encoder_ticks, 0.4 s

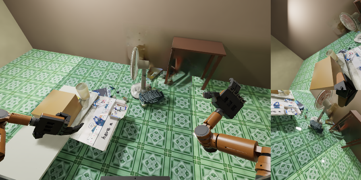R joints 114 -94 57 34 -82 -106 -27, 664 -518 697, 72 15 -68, -16 99 5, 150, tips -94 -46 167, -184 -207 115, -161 -231 111, -37 -90 43, -19 -109 35. L joints -74 -80 -147 82 -71 -107 9, 560 506 563, 86 30 -42, 30 -95 -8, 151, tips -94 46 167, -183 208 115, -160 232 111, -37 91 42, -18 109 35. Torso joints 625. Base. Camera 97 -1 1333, 69 0 -73, 0 -100 0
3341,975,2695,2439,1117,846,1740,150,-94,-46,167,-184,-207,115,-161,-231,111,-37,-90,43,-19,-109,35,1207,1135,372,2977,1235,825,2153,151,-94,46,167,-183,208,115,-160,232,111,-37,91,42,-18,109,35,625,0,0,2048

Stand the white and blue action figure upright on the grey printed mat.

3341,975,2695,2440,1117,846,1739,150,-94,-46,167,-184,-207,115,-161,-231,111,-37,-90,43,-19,-109,35,1207,1135,372,2977,1235,825,2153,151,-94,46,167,-183,208,115,-159,232,111,-37,91,42,-18,109,35,625,17,-8,2035
